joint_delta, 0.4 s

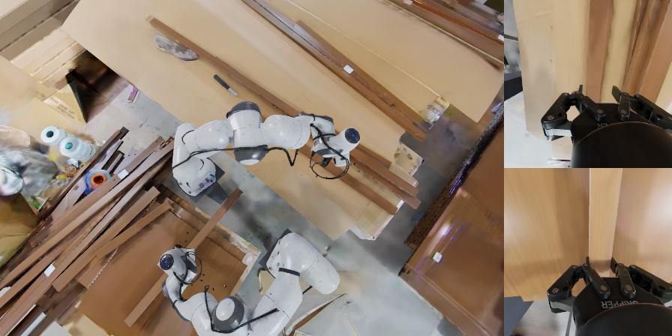R joints -2 -75 136 -98 76 137 89, -412 103 173, 0 0 -100, -4 100 0, 49. L joints -48 39 5 -94 -4 133 42, 497 -148 407, 1 0 -100, 100 9 1, 71. Camera -43 -77 1602, 19 16 -97, 66 -75 0

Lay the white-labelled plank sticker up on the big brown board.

R491484509516508504500460 L502533497501496532502501
